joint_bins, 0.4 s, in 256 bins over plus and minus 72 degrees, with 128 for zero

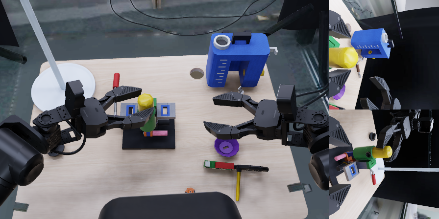R joints 3 -38 -7 -123 -27 34 56, 458 -141 186, 39 85 -34, 91 -42 0, 73. L joints -23 47 -29 -114 43 25 -27, 493 26 199, 45 -86 -26, -89 -46 -1, 61. Camera 19 0 906, 54 -3 -84, -5 -100 0

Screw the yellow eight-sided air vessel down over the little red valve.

128 128 128 128 128 128 128 176 148 118 134 101 129 145 186 147
